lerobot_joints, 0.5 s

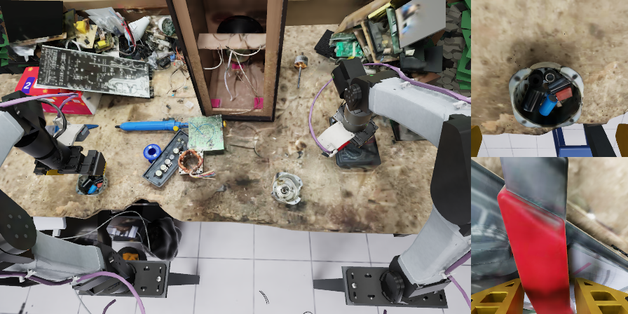R joints 14 110 74 -48 13 -114, 369 -257 51, 15 -20 -97, 79 61 0, 33. L joints 28 94 65 -61 0 28, 246 441 92, 0 0 -100, 0 -100 0, 93. Camera 0 -6 726, 41 7 -91, 3 -100 -7
{"right_j1.pos": 13.8, "right_j2.pos": 110.4, "right_j3.pos": 74.3, "right_j4.pos": -47.8, "right_j5.pos": 13.3, "right_j6.pos": -114.2, "right_grip.pos": 35, "left_j1.pos": 28.1, "left_j2.pos": 94.0, "left_j3.pos": 65.1, "left_j4.pos": -61.4, "left_j5.pos": -0.1, "left_j6.pos": 28.1, "left_grip.pos": 100}

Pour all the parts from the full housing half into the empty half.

{"right_j1.pos": 13.7, "right_j2.pos": 110.4, "right_j3.pos": 75.2, "right_j4.pos": -50.8, "right_j5.pos": 14.0, "right_j6.pos": -105.8, "right_grip.pos": 23, "left_j1.pos": 28.6, "left_j2.pos": 96.0, "left_j3.pos": 58.0, "left_j4.pos": -52.4, "left_j5.pos": -0.2, "left_j6.pos": 28.6, "left_grip.pos": 100}
